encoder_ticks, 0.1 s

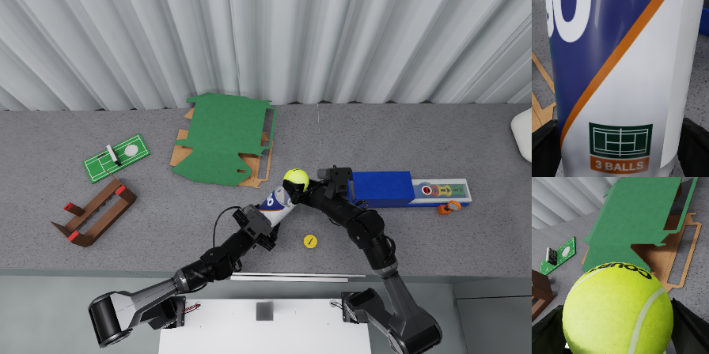R joints 26 67 -78 22 47 20, 299 -97 278, 63 59 -50, 27 -78 -57, 67. L joints -64 76 -58 46 29 -46, 245 -16 148, 65 -51 -56, -69 -71 -15, 74. Camera -1 -4 1056, 38 -1 -92, -3 -100 0
2348,2814,1157,2293,2583,2280,67,1324,2917,1392,2571,2374,1520,74

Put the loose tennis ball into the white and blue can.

2348,2814,1157,2293,2582,2280,63,1324,2917,1392,2571,2374,1520,33
